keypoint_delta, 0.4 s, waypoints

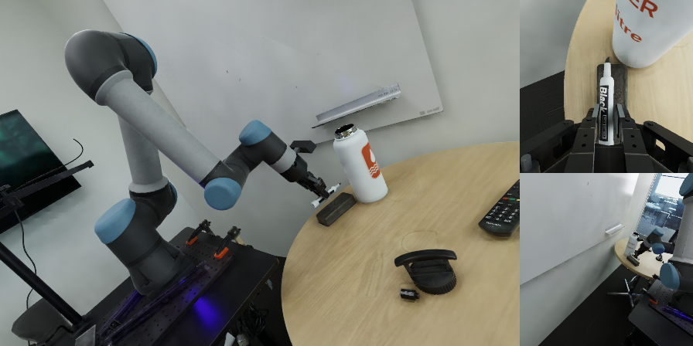R 10 370 686, 31 94 15, 45 0 -89, 17. Camera 455, -17 31 94, 88 48 0

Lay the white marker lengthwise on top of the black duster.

R496511489507501487491501516
